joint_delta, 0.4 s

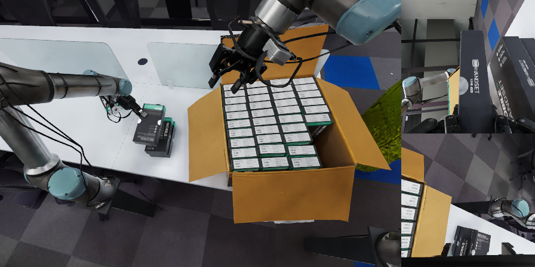R joints 136 -65 44 -80 -57 25, 285 65 505, -28 50 -82, -32 75 57, 71. L joints 82 -67 112 -69 -158 71, 371 450 161, -47 -87 -15, 12 10 -99, 41. Camera -62 20 879, 46 18 -87, 19 -98 -10

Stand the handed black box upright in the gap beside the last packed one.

R500500500500500500501 L327523274649569663460
